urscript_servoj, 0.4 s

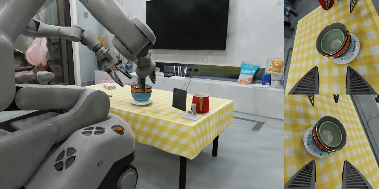R joints -57 -53 -21 -142 -22 -55 45, 478 -137 125, 58 31 -75, 81 -26 52, 68. L joints 14 67 61 -129 -4 35 -33, 514 66 126, 44 -48 -76, -86 4 -52, 68. Camera -444 -872 338, 75 63 -22, 65 -76 0
servoj([-0.9934, -0.9235, -0.3740, -2.4834, -0.3888, -0.9552, 0.7809]) # right
rq_move(111) # right
servoj([0.2436, 1.1610, 1.0561, -2.2519, -0.0662, 0.6027, -0.5693]) # left
rq_move(110) # left

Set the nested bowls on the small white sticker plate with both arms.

halt
